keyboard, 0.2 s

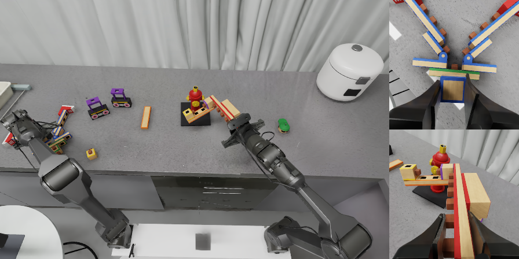R 144 668 466, -32 46 83, 86 -22 46, 27. L -592 768 460, -26 93 28, 73 0 68, 30. Camera 870, 0 83 55, 100 0 0

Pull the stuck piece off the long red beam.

R> x27 L> d1 f8 k1 l1 x30
